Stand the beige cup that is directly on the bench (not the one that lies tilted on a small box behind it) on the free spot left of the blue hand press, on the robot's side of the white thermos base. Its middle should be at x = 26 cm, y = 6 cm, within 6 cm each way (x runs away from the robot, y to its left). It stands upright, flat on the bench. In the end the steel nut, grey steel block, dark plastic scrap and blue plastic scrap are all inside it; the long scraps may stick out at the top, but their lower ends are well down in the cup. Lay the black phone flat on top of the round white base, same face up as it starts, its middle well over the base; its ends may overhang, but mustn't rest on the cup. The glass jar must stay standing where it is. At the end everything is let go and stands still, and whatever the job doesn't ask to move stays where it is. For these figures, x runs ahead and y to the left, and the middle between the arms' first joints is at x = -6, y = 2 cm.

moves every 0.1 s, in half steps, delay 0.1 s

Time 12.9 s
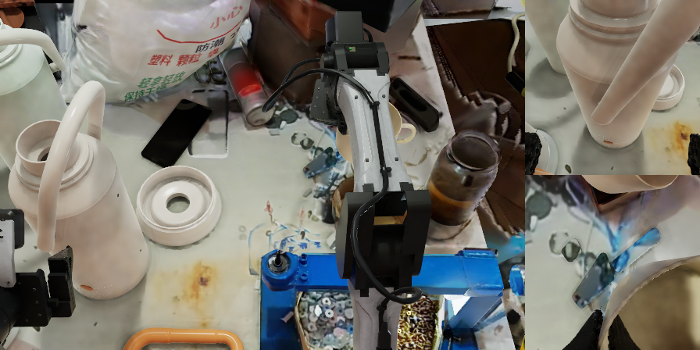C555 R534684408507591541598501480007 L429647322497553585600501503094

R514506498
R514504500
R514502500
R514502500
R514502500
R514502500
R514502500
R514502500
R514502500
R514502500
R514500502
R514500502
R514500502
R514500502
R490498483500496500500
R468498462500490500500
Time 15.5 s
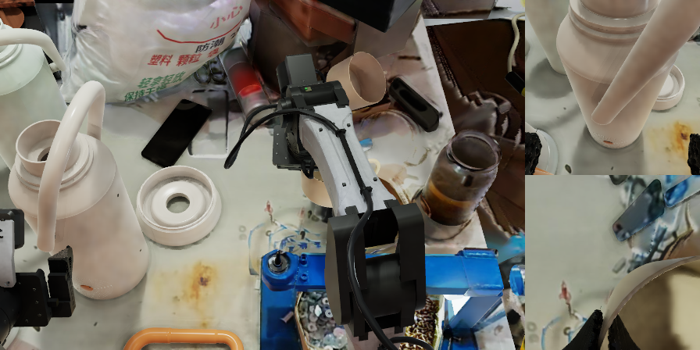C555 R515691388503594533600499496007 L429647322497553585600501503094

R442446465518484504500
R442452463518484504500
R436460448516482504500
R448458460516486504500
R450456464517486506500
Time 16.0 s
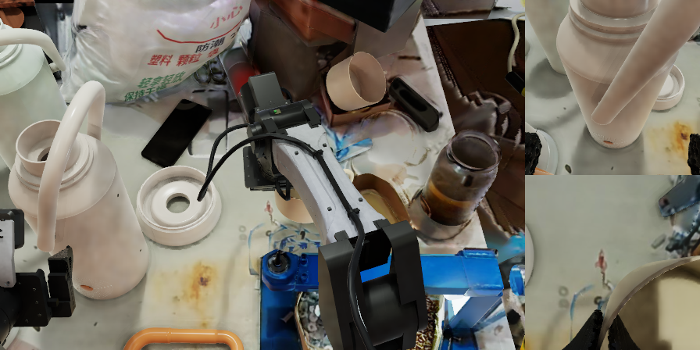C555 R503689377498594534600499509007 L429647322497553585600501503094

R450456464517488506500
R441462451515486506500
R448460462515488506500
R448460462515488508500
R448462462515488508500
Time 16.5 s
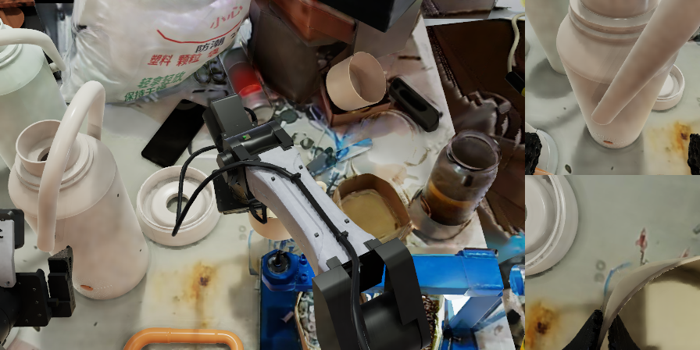C555 R491689368494594534598499520007 L429647322497553585600501503094

R441466451513486506500
R448464460513488508500
R448464460513490508500
R451466458513490508500
R441466451513488508500
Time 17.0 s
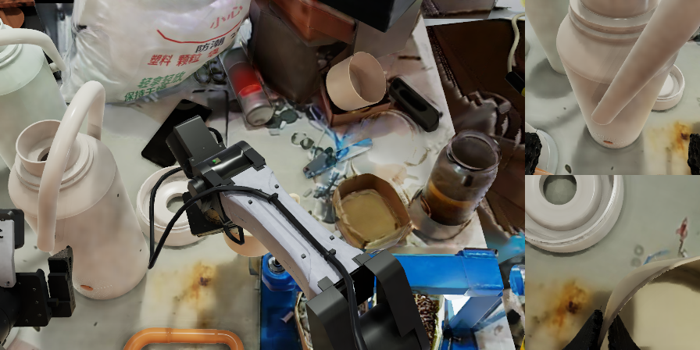C555 R481689359491594534595499530007 L429647322497553585600501503094

R450466460513488510500
R454474462513490510500
R454486460513490510500
R445494455511488509500
R454486466511490509500
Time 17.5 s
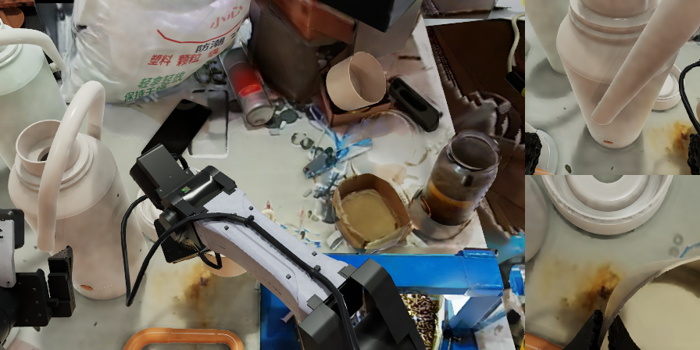C555 R471691349488594533592498539007 L429647322497553585600501503094

R470504484513496512500
R484530498513500510500
R488550497511500509500
R484528502513500512500
R477520509512500514500
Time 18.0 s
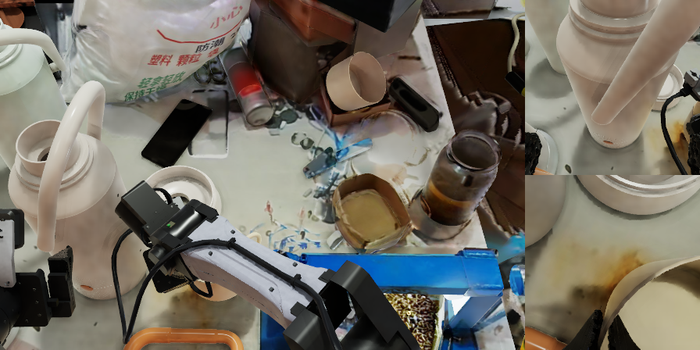C555 R467701342487594532590498543007 L429647322497553585600501503094

R478516515513500512500
R484522514511500509500
R489526511509500507500
R491526507507500505500
R489520507507500505500
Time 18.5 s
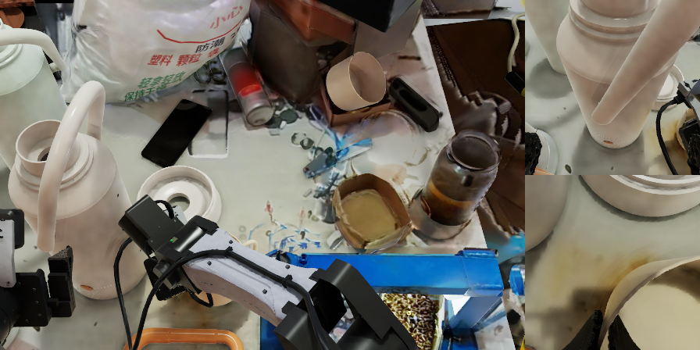C555 R466707343484593534590499543007 L429647322497553585600501503094

R489516507507500505500
R489514507505500505500
R493516507505500505500
R493516505505500505500
R496512503505500505500
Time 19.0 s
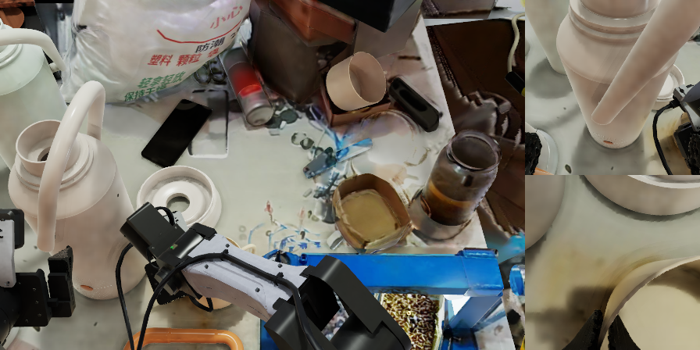C555 R465711343484592535590499543007 L429647322497553585600501503094

R496506503
R498506500
R500506498
R500506498
R500506498
R500506498
R500506498
R500506498
R500506498
R500506498
R500506498
R500506498
R500506498
R500506498500500500524
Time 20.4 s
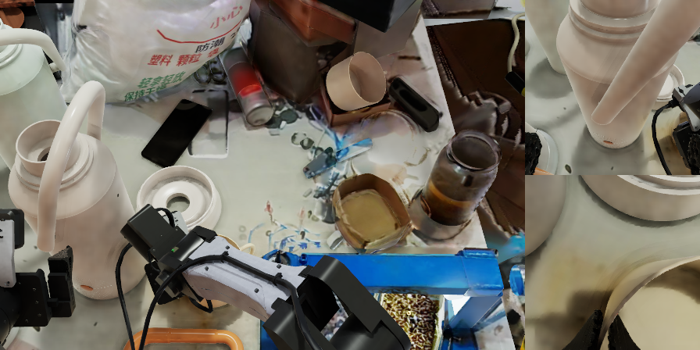C555 R464711344483591537590500543007 L429647322497553585600501503094

R500506498500500500524
R500504498500500500515
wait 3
R496454500
R498408500
R498364500
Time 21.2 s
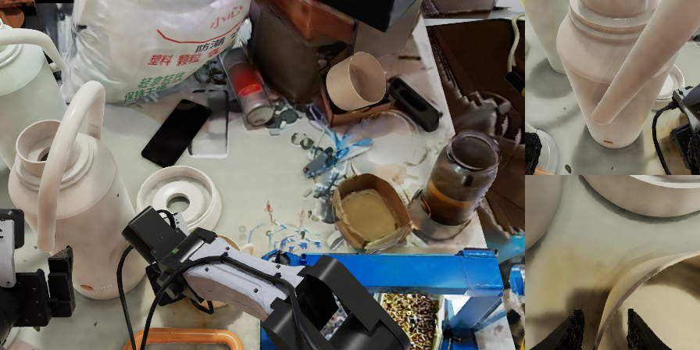C555 R465711344483592536590499543030 L429647322497553585600501503094

R500332500
R532334506500512502500
R563354512494522499500
R590404521490534497500
R609442531487544494500
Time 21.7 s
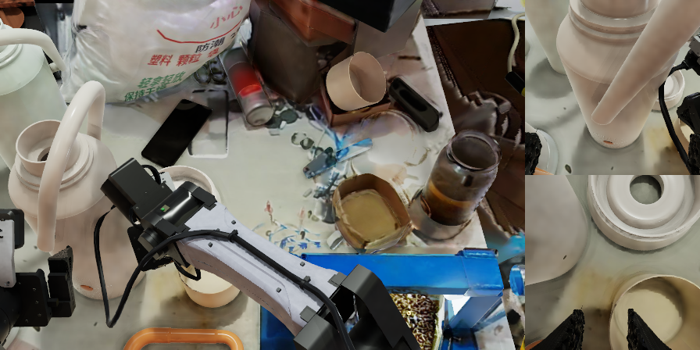C555 R463687349481590539592502539030 L429647322497553585600501503094

R593466517489536495500
R586470518490536497500
R584472522492540499500
R572470521494534501500
R580474522496538502500
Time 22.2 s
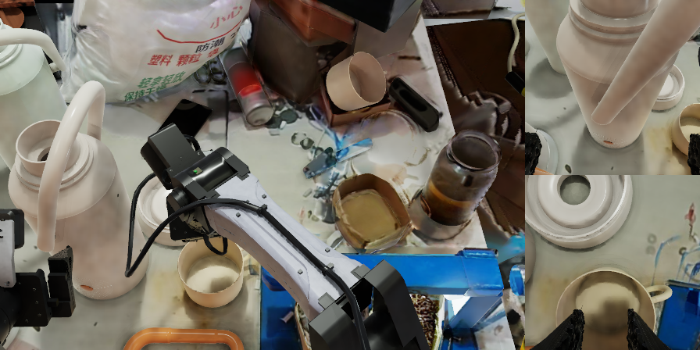C555 R478684355492593536599502516030 L429647322497553585600501503094

R584480518494540499500
R573482513494534499500
R581484510494536499500
R586486506494540499500
R574484503494534499500
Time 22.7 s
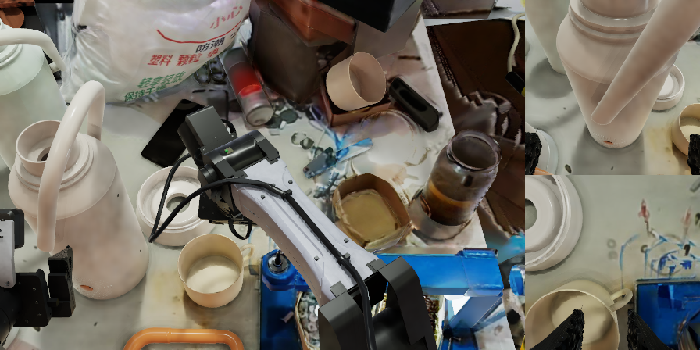C555 R490684360499594535600504494030 L429647322497553585600501503094

R585488496492536499500
R590492487492538499500
R580492486492534499500
R589494479490536499500
R594490475492538499500
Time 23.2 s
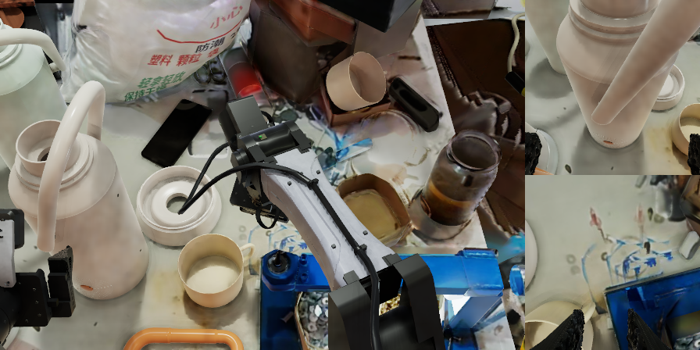C555 R503686363506595531596504472030 L429647322497553585600501503094

R584490472492534499500
R588494472492536499500
R588496472494538499500
R582496474494534499500
R573514481496530500500
